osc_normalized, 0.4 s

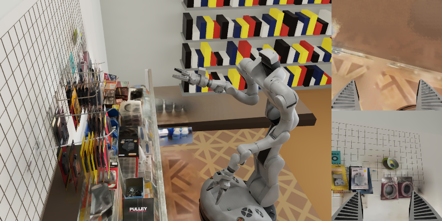R 500 -346 499, 86 -45 26, -46 -89 0, 95. L 437 241 -181, 49 3 -87, 3 -100 -2, 119. Base. Camera 1177 1387 1446, -27 -78 -56, -94 33 0

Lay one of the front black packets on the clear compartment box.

[0.000, 0.000, 0.000, 0.000, 0.000, 0.000, -0.60, 0.000, 0.000, 0.000, 0.000, 0.000, 0.000, -0.99, 0.088, -0.073, 0.062]
